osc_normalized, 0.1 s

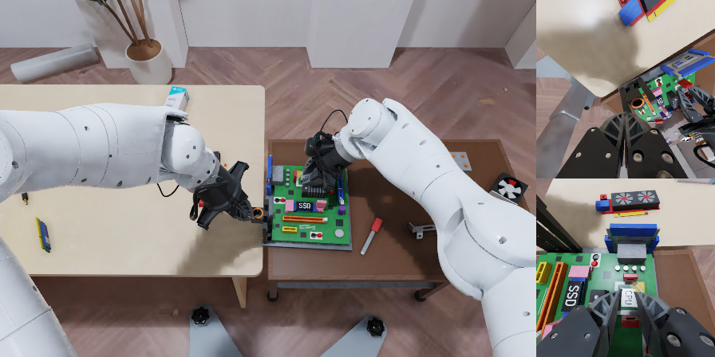R 558 -10 43, 1 50 -86, 100 0 1, 23. L 402 124 136, -3 -44 -90, 87 -46 19, 0. Camera 85 64 814, 51 3 -86, 5 -100 0

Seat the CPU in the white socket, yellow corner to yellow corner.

[0.001, -0.007, 0.003, 0.000, 0.000, 0.000, 1.00, 0.000, 0.000, 0.000, 0.000, 0.000, 0.000, 1.00]
